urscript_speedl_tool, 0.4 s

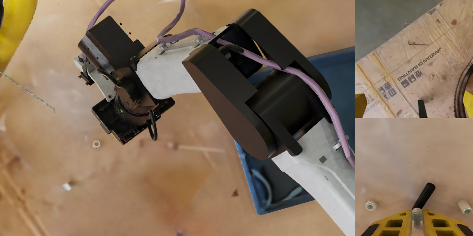R 188 1264 326, 1 100 -1, 78 0 63, 10. L -507 632 274, 0 89 46, 100 -2 3, 94. Camera 1289, 20 95 25, 98 -21 0

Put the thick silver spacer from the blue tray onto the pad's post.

speedl(in_tool([0.003, 0.001, -0.008, 0.00, 0.00, 0.00]), a=5) # right
rq_move(191) # right
speedl(in_tool([0.000, 0.000, 0.000, 0.00, 0.00, 0.00]), a=5) # left
rq_move(0) # left
